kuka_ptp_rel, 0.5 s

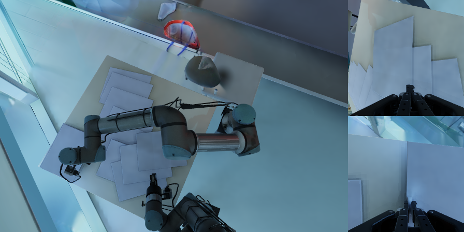R joints 118 -29 43 -112 -95 118, 729 243 42, 17 0 -98, 98 0 17, 9. L joints 67 -87 163 -199 -114 -58, 318 176 72, 31 -56 -76, -37 67 -64, 0. Camera 203 170 1373, 11 -25 -96, -93 -38 0

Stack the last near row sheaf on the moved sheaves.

R: PTP_REL {A1 -0.09, A2 0.36, A3 0.05, A4 -0.41, A5 0.02, A6 -0.09}
R: GRIP(0.0)
L: GRIP(0.0)
